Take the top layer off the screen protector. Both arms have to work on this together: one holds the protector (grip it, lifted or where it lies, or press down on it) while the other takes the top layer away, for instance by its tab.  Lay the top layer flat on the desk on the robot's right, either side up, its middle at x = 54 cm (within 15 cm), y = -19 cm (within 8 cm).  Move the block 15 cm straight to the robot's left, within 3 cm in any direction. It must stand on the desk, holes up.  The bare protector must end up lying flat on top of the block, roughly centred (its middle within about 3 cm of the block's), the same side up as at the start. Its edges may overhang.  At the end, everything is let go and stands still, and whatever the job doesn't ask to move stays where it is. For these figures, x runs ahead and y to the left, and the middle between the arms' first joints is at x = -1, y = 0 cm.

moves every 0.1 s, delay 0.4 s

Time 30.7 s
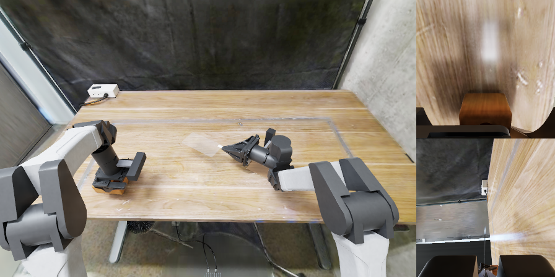C547 R510634364421507561505600494001 L411652338501600497492497400054

R490495495 L498503500
R493495496 L498502499
R496495497 L498501500
R498495497
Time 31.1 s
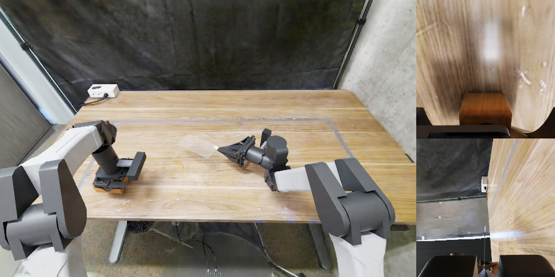C547 R506634363420507560505600494001 L410652339501600498492498400054

R499495498
R499495497
R499496497
R499497497
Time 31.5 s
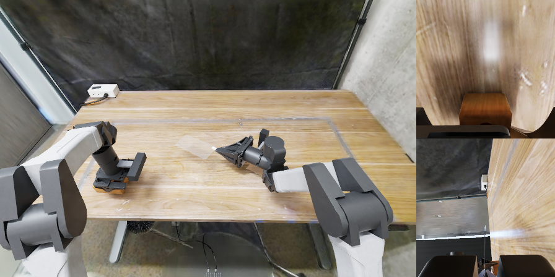C547 R505634362420507559505600494001 L410653339501600498492498400054

R500497497
R500498497
R500498498
hold
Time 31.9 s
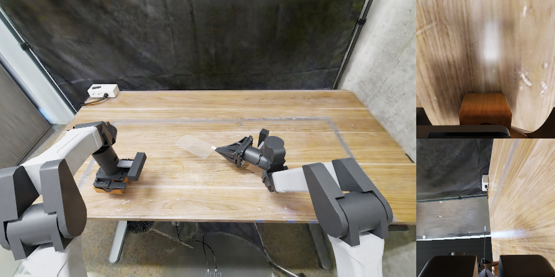C547 R504634362420507559504600494001 L410653339501600498493498400054

hold
hold
hold
hold
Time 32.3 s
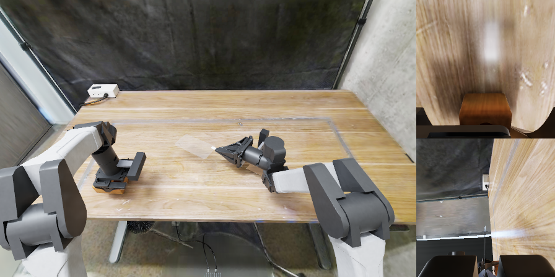C547 R504633361420507559504600494001 L410653339501600498493498400054

hold
R486501496500497500500 L500500500500500500521
R471501493500495500500 L500500501500500500521
R467501492500494500500 L500500501500501500516
R463502493500493500500 L501497501
R463503497500494500500 L501495502
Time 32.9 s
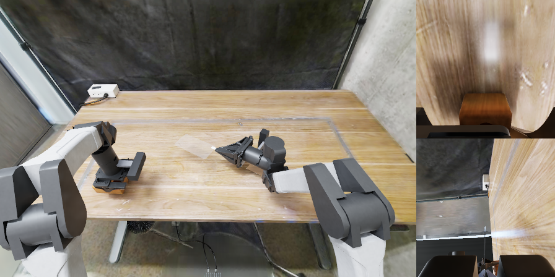C547 R504633361420507559504600494001 L410653339501600498493498400056

R469504501500496500500 L501495502
R466511499499495500500 L501489502502501501500
R464517498497495500500 L501483502503501501500
R468522500496495499500 L501480502504501501500
